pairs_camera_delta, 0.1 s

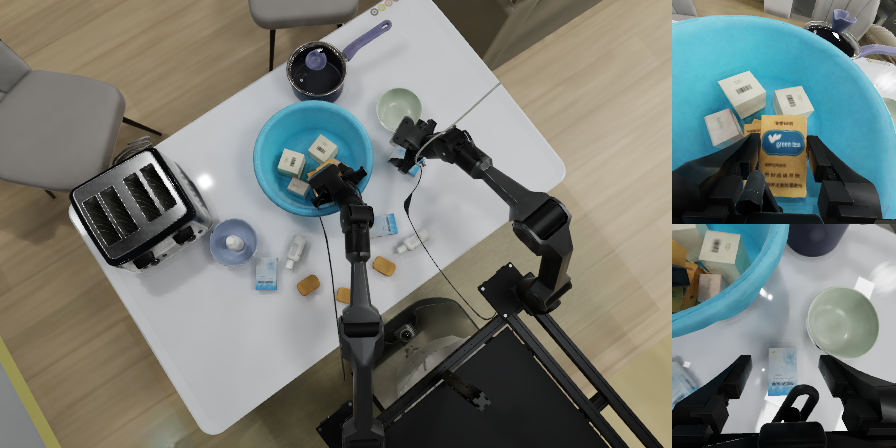R 181 -207 1212, -36 -12 92, 52 -85 9, 81. L -12 -131 1203, -27 -54 80, 84 -53 -8, 50. Camera 1258, 0 -16 -99

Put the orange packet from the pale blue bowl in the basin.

R: position x=+4 y=+8 z=+30 rotation rx=-4.1 ry=+1.0 rz=-0.1 grip=+1 | L: position x=-5 y=-9 z=-16 rotation rx=+3.0 ry=-2.8 rz=+1.5 grip=-4
